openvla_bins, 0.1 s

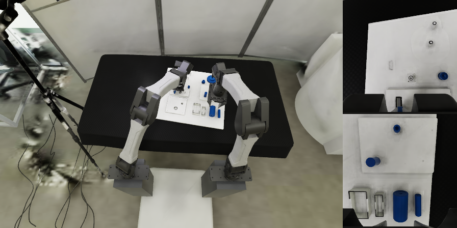R 232 -43 1006, 3 31 95, 98 16 -8, 44. L 24 -144 1108, -4 -10 99, 96 27 6, 6. Camera 955, -1 -47 -88

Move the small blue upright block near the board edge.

128 128 128 128 128 128 154 128 128 129 129 129 128 0
